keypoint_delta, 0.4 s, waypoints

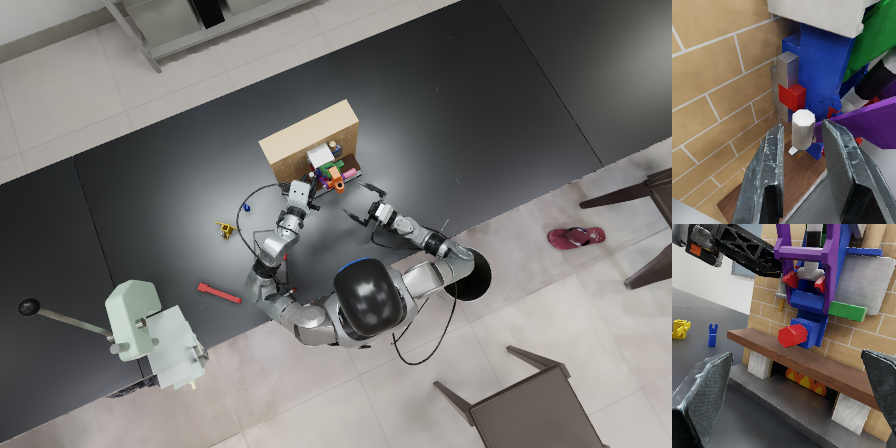R 41 1066 314, -87 -24 43, 48 -20 85, 81. L -78 1005 349, 28 28 92, 95 1 -30, 21. Camera 1189, -1 98 22, 100 1 0

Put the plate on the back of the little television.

R500500500498502496502500503 L469483461497498502506500499
